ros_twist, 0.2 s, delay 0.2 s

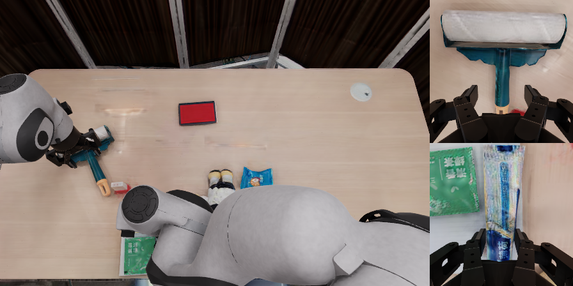R 333 117 39, -1 1 -100, 100 -1 -1, 39. L 516 362 78, -15 -9 -98, 51 -86 0, 65. Camera 245 -23 901, 37 0 -93, 1 -100 0

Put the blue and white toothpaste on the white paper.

right_twist: {linear: {x: -0.003, y: -0.003, z: 0.000}, angular: {x: 0.00, y: 0.01, z: -0.01}}
right_gripper: {position: 0.000}
left_twist: {linear: {x: 0.000, y: 0.000, z: 0.000}, angular: {x: 0.00, y: 0.00, z: 0.00}}
left_gripper: {position: 0.065}
